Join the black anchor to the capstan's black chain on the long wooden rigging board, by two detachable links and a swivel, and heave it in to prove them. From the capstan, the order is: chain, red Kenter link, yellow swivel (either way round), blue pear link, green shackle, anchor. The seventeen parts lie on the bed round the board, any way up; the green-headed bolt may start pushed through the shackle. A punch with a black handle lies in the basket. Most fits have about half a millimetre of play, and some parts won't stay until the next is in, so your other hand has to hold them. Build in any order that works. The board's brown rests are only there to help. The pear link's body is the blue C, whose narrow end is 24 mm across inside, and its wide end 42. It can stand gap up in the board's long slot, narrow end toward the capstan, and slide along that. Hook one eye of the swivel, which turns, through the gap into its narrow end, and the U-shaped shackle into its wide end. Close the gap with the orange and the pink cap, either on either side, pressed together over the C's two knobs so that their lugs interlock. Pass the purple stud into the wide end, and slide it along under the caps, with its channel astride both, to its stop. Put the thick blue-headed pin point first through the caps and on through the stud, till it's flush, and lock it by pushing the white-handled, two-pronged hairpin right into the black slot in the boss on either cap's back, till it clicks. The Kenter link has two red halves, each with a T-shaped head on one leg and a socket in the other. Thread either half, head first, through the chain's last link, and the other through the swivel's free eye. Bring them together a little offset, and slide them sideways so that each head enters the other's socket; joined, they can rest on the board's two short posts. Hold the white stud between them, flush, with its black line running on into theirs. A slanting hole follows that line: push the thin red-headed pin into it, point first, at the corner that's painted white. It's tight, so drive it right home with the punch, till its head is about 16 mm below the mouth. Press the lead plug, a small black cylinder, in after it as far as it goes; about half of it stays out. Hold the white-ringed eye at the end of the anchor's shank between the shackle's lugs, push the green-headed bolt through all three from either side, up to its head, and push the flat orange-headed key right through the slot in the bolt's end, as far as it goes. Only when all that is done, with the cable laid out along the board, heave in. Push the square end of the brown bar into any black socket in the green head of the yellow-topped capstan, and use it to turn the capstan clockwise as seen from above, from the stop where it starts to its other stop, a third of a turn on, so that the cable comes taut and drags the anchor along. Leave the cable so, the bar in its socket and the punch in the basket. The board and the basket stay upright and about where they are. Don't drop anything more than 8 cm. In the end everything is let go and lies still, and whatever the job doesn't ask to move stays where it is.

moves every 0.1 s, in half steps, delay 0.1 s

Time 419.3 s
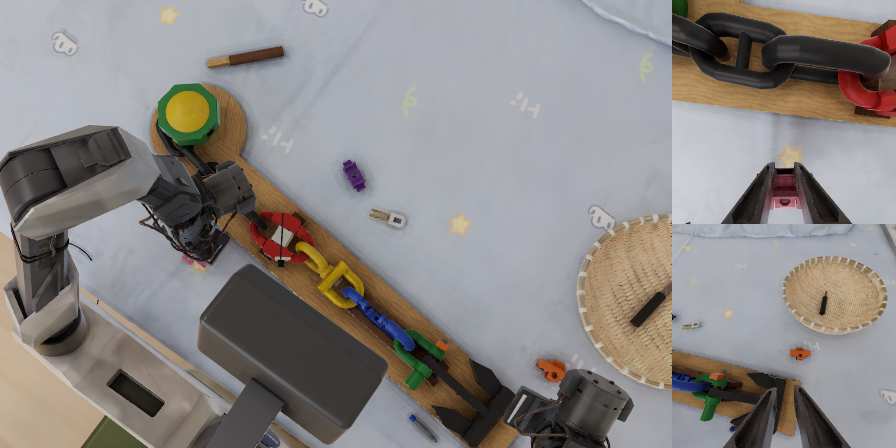C579 R568752238517594530588500452017 L445785297494599491583500444020

L505496504
L504496502
L504496502
L504498502
hold
hold
